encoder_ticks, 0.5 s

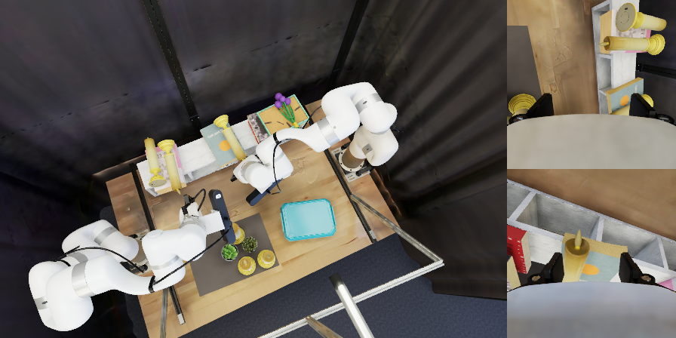R joints 1 8 1 73 -34 66 -95, 116 -20 240, 50 4 -86, -31 94 -14, 65. L joints 28 -35 -38 65 8 92 2, -29 214 405, 48 -6 -87, 87 -9 49, 89. Camera -294 112 1481, 29 -13 -95, -41 -91 0
2062,2144,2056,2874,1661,2796,967,65,2367,1652,1617,2792,2144,3095,2067,89

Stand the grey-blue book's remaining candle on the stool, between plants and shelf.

1841,2176,2073,2956,1864,2776,826,66,2367,1652,1617,2792,2144,3095,2067,89
